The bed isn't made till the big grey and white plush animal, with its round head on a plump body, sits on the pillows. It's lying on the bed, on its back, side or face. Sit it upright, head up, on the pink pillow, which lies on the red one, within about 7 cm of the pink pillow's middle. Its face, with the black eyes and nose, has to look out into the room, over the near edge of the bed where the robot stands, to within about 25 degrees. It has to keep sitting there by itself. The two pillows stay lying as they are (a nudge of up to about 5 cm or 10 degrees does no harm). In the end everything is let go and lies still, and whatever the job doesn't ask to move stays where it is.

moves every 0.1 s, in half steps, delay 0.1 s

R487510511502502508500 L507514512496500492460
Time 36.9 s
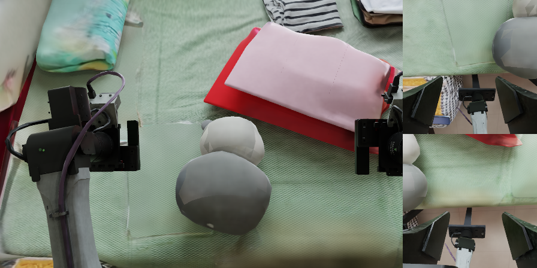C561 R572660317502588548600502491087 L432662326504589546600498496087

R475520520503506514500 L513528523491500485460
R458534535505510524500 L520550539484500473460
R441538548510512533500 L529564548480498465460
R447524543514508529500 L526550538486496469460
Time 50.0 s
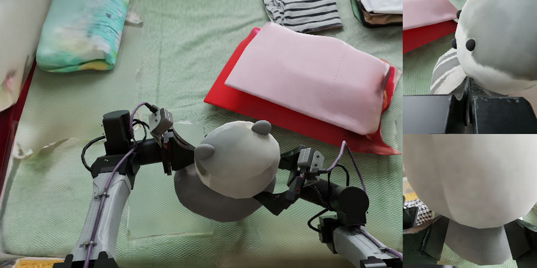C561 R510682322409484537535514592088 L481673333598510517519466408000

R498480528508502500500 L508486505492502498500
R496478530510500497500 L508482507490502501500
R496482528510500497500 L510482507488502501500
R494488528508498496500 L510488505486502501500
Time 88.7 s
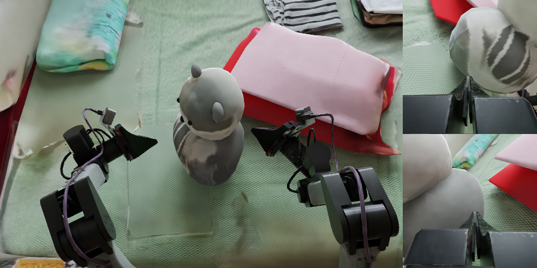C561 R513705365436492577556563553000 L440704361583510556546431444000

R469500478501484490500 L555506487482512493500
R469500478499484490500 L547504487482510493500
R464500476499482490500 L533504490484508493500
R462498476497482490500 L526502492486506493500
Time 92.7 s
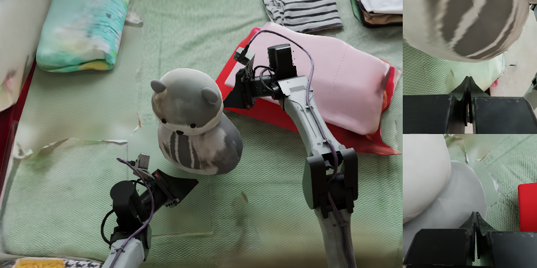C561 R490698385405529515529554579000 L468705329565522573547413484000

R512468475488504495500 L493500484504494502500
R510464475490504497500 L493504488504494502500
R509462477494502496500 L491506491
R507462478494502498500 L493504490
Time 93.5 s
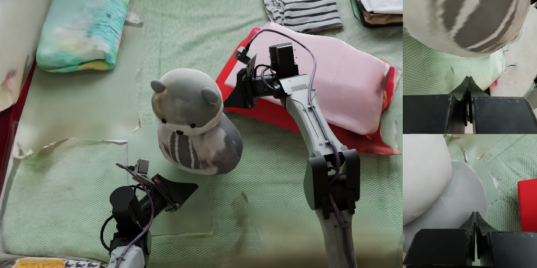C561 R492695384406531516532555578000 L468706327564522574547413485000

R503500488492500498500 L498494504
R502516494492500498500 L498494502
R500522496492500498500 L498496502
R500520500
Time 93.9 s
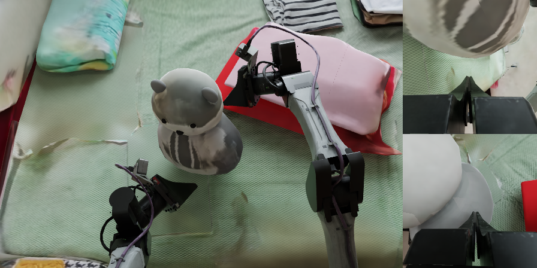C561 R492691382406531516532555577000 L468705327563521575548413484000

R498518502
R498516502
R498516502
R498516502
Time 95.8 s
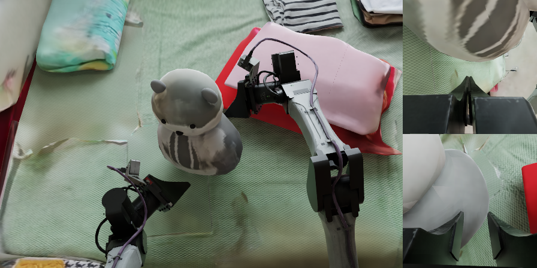C561 R495704380408535516535561571043 L461706329560521577547413487000

R554374497548518505540 L451454521512530501500
R542368491552516505524 L457458525512534499500
R535384484550516505506 L462462528510534499500
R531408478542516503500 L464466532508532498500
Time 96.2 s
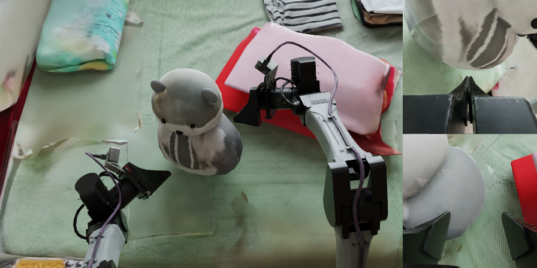C561 R504697376410532528542554573086 L449700336565518574547414480000

R524416472540518502500 L468466538510530497500
R520412471542520501500 L473466544510530495500
R516408469540520502500 L477470546508528494500
R508404467544520503500 L479470551508528494500
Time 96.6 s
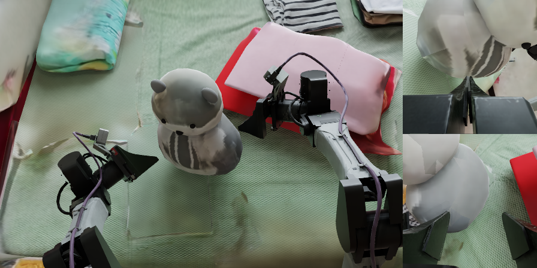C561 R507695369412531536547549574087 L443697344571516569546415473000

R500406466544520503500 L484468557508526494500
R494414462542520503500 L487470557506524494500
R484416463542520503500 L498472560506526494500
R472414462544520503500 L508474564503526492500
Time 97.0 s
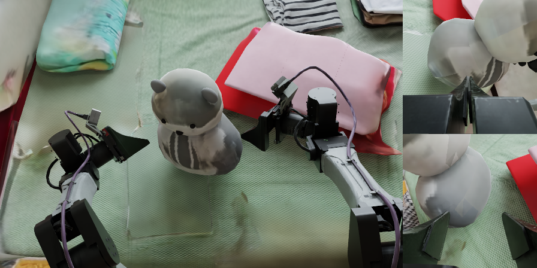C561 R510691360417526549555540573087 L436693357576512564543417465000

R468418464542520503500 L516478563503526492500
R464418470542522503500 L530482564503526492500
R460420476544524505500 L536480566501526490500
R461422480542524505500 L538480564501524490500
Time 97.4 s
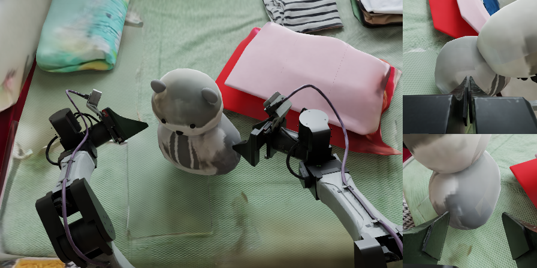C561 R504689351420522556560531573087 L436691369581510558540419458000

R457424491540524506500 L546480559503524492500
R462422502541524508500 L547482551504522494500
R466424506539522508500 L549484543504520494500
R476426507535520510500 L544486533502518494500
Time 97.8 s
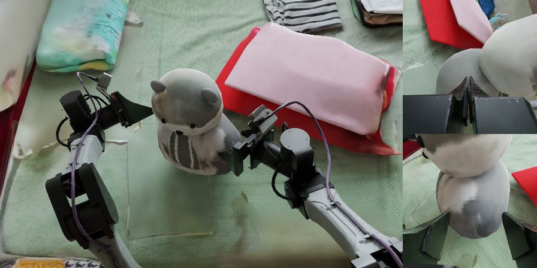C561 R496688347425518563566523572087 L442690380585507551535419453000

R481428511533518510500 L538490526502516494500
R485430513531516510500 L533492520502514496500
R485436511529514508500 L531492514502514496500
R487444511525512508500 L531492512502512498500
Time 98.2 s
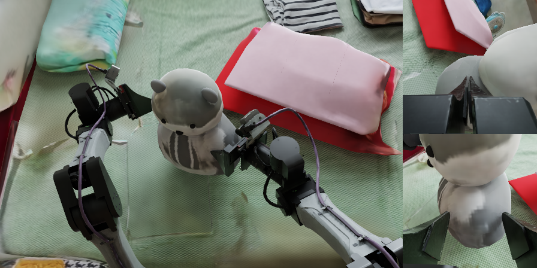C561 R492685348428512569570519569087 L446690384588506548532419451000

R487450509522512507500 L529494512502512498500
R487456509520510507500 L529496512500512498500
R485460509520510505500 L527498512500512496500
R489462509518508505500 L525498510500510496500
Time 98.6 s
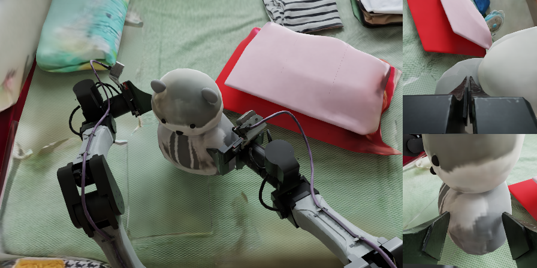C561 R490684348431509571572517568087 L448689386589505546531420449000

R493460508518506505500 L520498505498510496500
R497458508518506505500 L516496503500508498500
R498458506518506505500 L512496503500508498500
R498458506516506505500 L512498501500508498500
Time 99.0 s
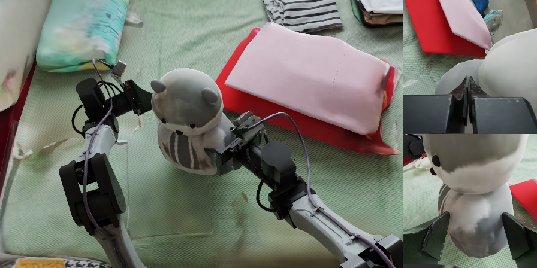C561 R489684349431508572573516567087 L450689386589504545530420449000

R498460506516504505500 L512498501498508498500
R498464504514502503500 L512500499498508498500
R498470502512502503500 L510500497498506498500
R498478500508500502500 L506502496
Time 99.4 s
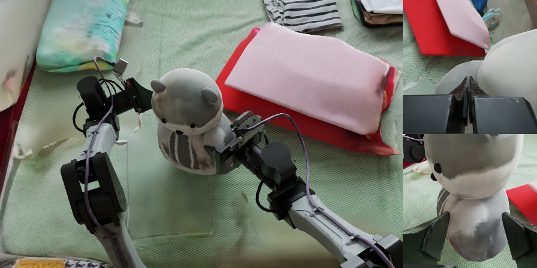C561 R489682349433504574574514566087 L451688387590503543529420447000

R498482498 L502504498
R500488498 L500504500
R500488498 L498504500
R500490498
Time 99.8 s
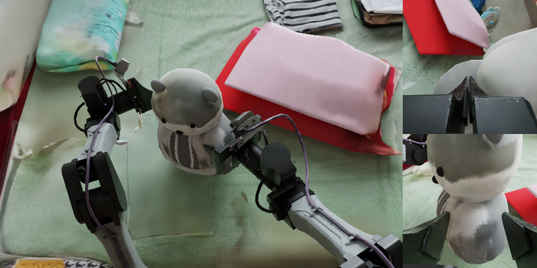C561 R489681350433503574574512566087 L452689387591503542527420447000

R500490498
R500490498
R500490498
R500490498
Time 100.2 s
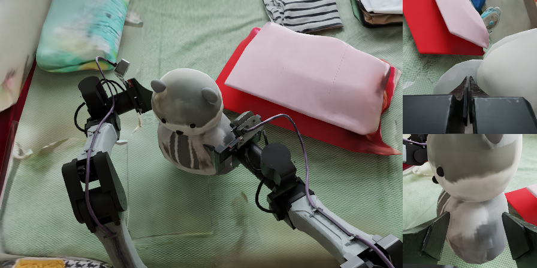C561 R489680350433502574574512566087 L452689387591503542527419448000

R500492498
R500496500
hold
hold
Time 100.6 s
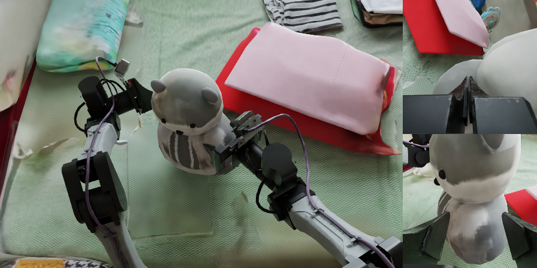C561 R489679349433501574574512566087 L452689387591503542527419448000

hold
R483504513500502500500 L511500487
R466508528 L522502475
R456512535500504500500 L526504468
R458530539496506496500 L530496466504502502500
R472536536496508496500 L530472468512502503500
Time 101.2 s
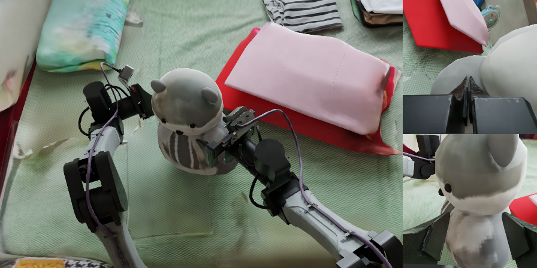C561 R484676352433499574574511567087 L454694384591504541525416452000

R476530530496506498500 L534466464512506503500
R475518520498504500500 L538470460508510500500
R477508513500504502500 L539472457504516498500
R479494509504504506500 L539474453500520496500
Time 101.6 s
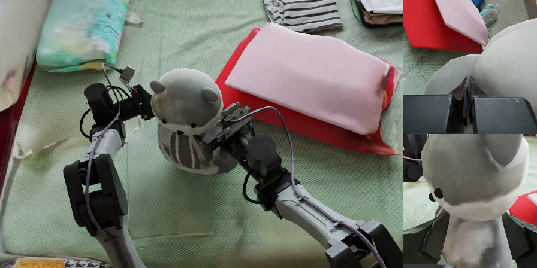C561 R483679355436501577576511564087 L456691382591503541526418449000

R477484509506504508500 L539472447498524496500
R479470509511502509500 L533468452500522496500
R481456509515502513500 L529462454502520498500
R484444507517500515500 L529452454504518498500
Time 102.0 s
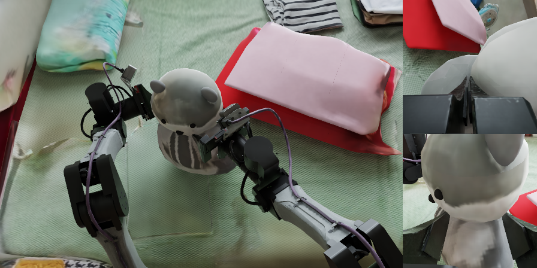C561 R482678355437500578578511562088 L457690382592503540525418449000

R488430505521498517500 L529442456504518498500
R492418500523496517500 L531432454506516500500
R496408498525496516500 L533420452506516500500
R500398498527494518500 L537410452510518501500
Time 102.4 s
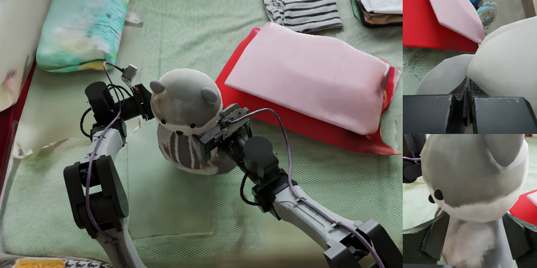C561 R482678355438500578578511562088 L457689381592504539524416451000

R504392496527494518500 L539400449514518501500
R502396496527494518500 L539404451516520501500
R498406496525492516500 L537414454518520501500
R496416498523494515500 L535426458518520501500
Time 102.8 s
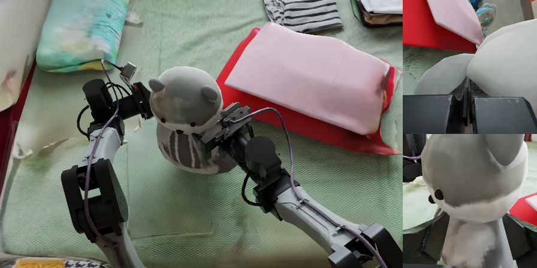C561 R482675355437498578577511563088 L457685379592505540525415453000

R494420498521494515500 L535432458518520501500
R494420498521494515500 L536432460518520501500
R494420498521494515500 L536430460518520501500
R494424498521496515500 L536434460518520501500
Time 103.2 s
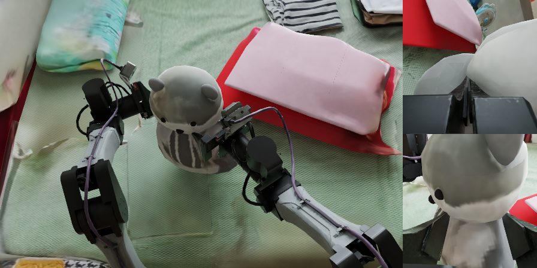C561 R483674355437497577577511563088 L458685379592505540525415453000

R494428500521496515500 L536438462518520501500
R494432500519496513500 L534442462516520501500
R496432500519496513500 L534442462516520501500
R494432500519496513500 L534442462516520501500
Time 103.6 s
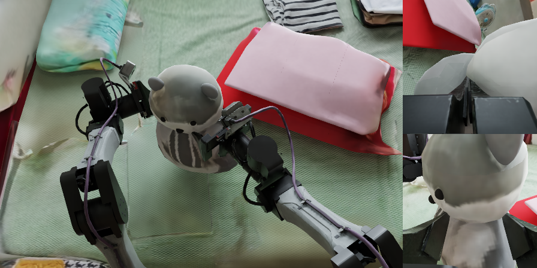C561 R483673355436496577576511564088 L458684379592505540525415453000

R494432500519496513500 L534442462516520501500
R494432500519496513500 L534442462518520499500
R494432500519496513500 L534442462518520499500
R494432500519496513500 L534442462518520499500
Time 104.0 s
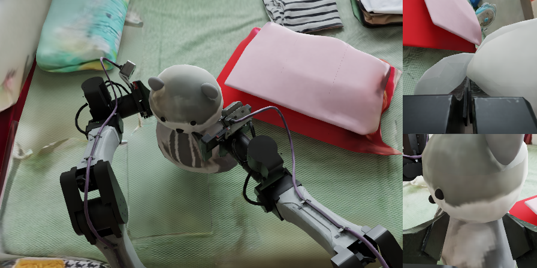C561 R483673355436496577576511564088 L458684379592505540525415453000

R494434498519496513500 L534446462516520499500
R494436498519496513500 L534448460516520499500
R494436498519496513500 L534448460516520501500
R500430502517494513500 L538432464514518499500
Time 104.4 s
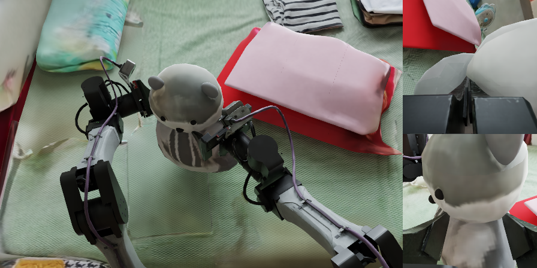C561 R483673355436496577576511564088 L458683379592505540525416453000

R504422504515492511500 L544416465512516499500
R514402505513492511500 L552388469514514501500
R522388507511492513500 L560362472516512501500
R532378506511492513500 L566344472516510501500
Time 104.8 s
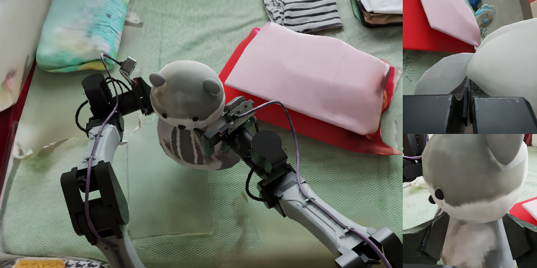C561 R485669356436495576576511565088 L460679380591505540526416453000

R520404503509492511500 L556372468514510499500
R522412503505490512500 L556376468512508499500
R529420510503490510500 L563380474510508497500
R539414516500488508500 L573368481512508497500
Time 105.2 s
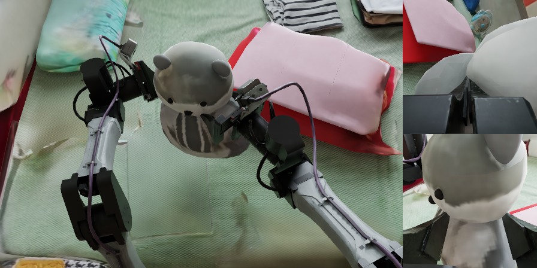C561 R491656358434492575574511566088 L465666382591504542527418450000

R545412519502484506500 L585360487516508497500
R549420521500480506500 L590366490518510497500
R550438525498478504500 L592386492518512497500
R546460529496476502500 L594408498516512495500
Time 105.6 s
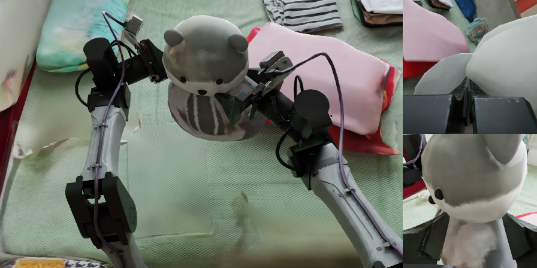C561 R501641362431487571571510570088 L473649385590502544528421446000

R528492528492480500500 L576444501510512495500
R526510536490482499500 L575460507510510495500
R531512540490480499500 L579458509516510495500
R528508536492482500500 L574454503518510495500
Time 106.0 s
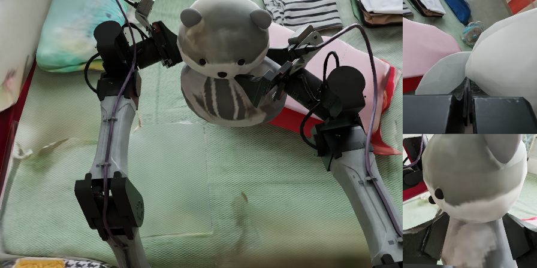C561 R511633367427485567567509574088 L483640388591498542526424441000

R536502534496482500500 L578442503528508492500
R540500534498482500500 L580436503536506492500
R532504534498484500500 L572436502538504492500
R538506538500484502500 L579438509545498489500
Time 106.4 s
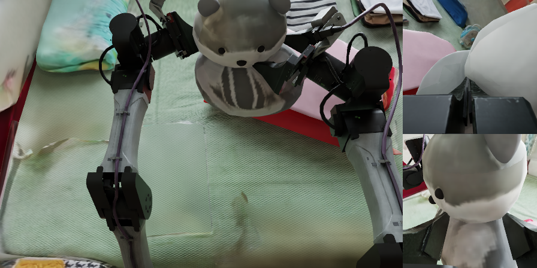C561 R520630372424485563563507578088 L491637391591494541524427436000

R543506541504484502500 L581438513551494485500
R530508536504486502500 L569438510549494485500
R534508538506486502500 L571442518551486481500
R539504540508486502500 L573442521555480479500
